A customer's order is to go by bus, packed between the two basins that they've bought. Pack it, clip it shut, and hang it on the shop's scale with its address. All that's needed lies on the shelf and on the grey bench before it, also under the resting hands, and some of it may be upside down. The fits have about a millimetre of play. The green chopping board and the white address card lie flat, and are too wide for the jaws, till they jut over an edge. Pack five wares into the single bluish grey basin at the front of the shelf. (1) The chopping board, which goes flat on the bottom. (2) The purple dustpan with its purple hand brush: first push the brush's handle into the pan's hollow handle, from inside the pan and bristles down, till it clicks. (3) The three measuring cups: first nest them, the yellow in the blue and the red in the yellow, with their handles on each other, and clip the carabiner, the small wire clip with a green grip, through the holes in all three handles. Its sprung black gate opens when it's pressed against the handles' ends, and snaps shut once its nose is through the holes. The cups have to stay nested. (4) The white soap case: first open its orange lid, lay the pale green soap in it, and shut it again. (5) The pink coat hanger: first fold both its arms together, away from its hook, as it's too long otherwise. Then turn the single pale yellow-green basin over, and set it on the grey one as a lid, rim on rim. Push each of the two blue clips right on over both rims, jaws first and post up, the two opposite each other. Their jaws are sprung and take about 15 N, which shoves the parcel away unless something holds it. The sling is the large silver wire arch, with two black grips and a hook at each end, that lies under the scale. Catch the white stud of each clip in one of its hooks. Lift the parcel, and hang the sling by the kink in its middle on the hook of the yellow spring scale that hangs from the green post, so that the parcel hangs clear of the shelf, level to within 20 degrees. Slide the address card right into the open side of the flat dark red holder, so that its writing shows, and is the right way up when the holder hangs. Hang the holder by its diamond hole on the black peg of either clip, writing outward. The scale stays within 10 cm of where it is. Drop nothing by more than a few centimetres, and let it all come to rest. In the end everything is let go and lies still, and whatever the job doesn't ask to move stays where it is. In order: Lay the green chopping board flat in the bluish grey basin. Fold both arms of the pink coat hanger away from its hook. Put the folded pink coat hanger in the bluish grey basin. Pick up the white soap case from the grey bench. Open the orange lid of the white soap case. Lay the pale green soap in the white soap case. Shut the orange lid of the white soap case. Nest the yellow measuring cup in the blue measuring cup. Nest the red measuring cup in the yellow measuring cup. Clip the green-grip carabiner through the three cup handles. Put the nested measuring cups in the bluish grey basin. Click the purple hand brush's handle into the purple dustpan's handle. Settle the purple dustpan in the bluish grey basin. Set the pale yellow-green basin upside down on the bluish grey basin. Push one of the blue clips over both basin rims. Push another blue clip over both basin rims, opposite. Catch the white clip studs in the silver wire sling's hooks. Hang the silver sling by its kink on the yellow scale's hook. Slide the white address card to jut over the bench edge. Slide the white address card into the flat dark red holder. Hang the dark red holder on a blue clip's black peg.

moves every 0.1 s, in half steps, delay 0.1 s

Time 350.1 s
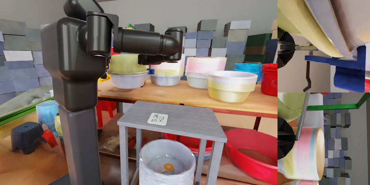C516 R520505543523498597597500477012e536496405 L436505563523462590403499524012e343500528

R498506505499500502490 L495508498
R498506504 L497508497
R502506501 L499508497
R502506501 L501508498
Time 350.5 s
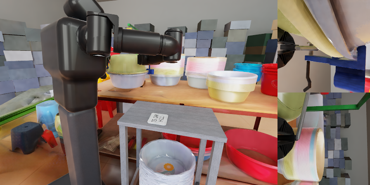C516 R519505544523498597597501477012e536496406 L435505563522462590403499524012e343500527

R502506501 L501508498
R502506501 L501508498
R502506501 L501508498
R502506501 L501508498
L501506498
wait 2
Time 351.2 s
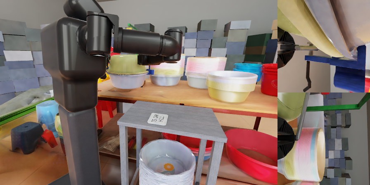C516 R520506544523499597597501477012e536496406 L435506563523463590403499524012e343500527

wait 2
R504496511 L502498510
R506492522501498498490 L505496519
R506486527 L504490526501498498490
R505486519 L503490519
R505490519 L504492521
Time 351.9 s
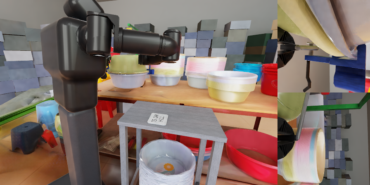C516 R521505548522498598598501478012e535496409 L436506566523463590403499524012e343500528

R507494525 L506496527
R507492529 L504494530
R504494517 L503494519
R504498515 L505500519
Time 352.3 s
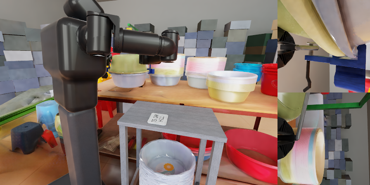C516 R521505553522499598598501478012e533496413 L437506571522463590403499524012e343500528

R506504522 L505504524
R505504519 L503504523
R504508515 L504508517
R503512512 L504512515
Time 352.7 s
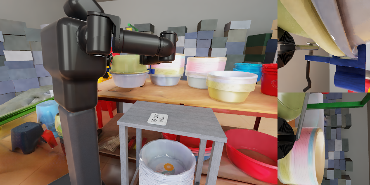C516 R522506557522498598598500478012e532497415 L438507575522463590403499524012e344501528

R502514510 L501512512
R500516504 L499514506
R500516500 L501514503
R501518498 L501516503
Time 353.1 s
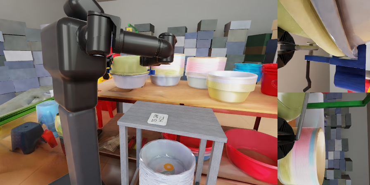C516 R523509558522498598598501478012e531499417 L438510576522463590403499524012e345502529

R500510500 L499508502
R497510501 L497508501
R498510499 L499508502
R500512500 L499512502
